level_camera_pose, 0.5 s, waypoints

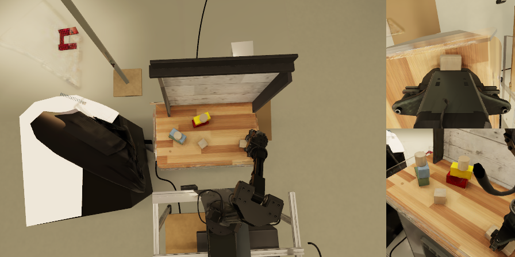R 208 890 82, 0 100 1, -12 1 -99, 29. Camera 910, 0 99 16, 100 0 0
R552723270500600501488501401029

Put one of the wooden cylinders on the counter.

R552723270500600500487500401039
